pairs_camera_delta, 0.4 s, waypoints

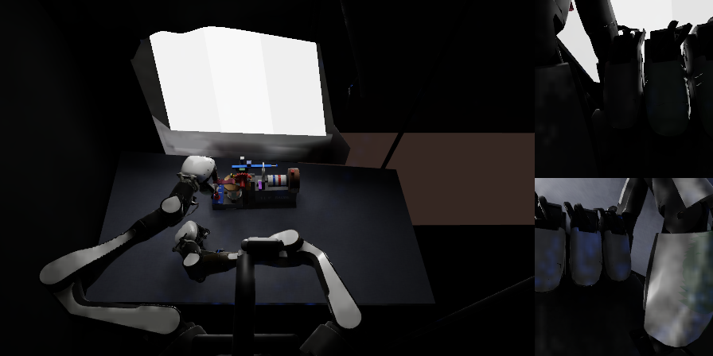R -239 256 1184, -2 58 82, 44 74 -51, 11, tips 30 91 67, 32 54 72, 19 75 5, 35 73 -7, 50 72 -24. L -174 16 1091, 72 18 67, -5 -95 30, 9, tips 38 -95 64, 37 -59 67, 19 -76 8, 34 -73 -5, 46 -74 -24. Camera 1137, 2 -57 -82

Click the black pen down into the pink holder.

R: position x=+47 y=-49 z=-43 rotation rx=-8.0 ry=-3.8 rz=+9.7 grip=-11 thumb thumb_x=+0 thumb_y=+0 thumb_z=+0 ring ring_x=+0 ring_y=+0 ring_z=+0 | L: position x=+0 y=+0 z=+0 grip=-9 thumb thumb_x=+0 thumb_y=+0 thumb_z=+0 index index_x=+0 index_y=+1 index_z=+0 middle middle_x=+0 middle_y=+0 middle_z=+0
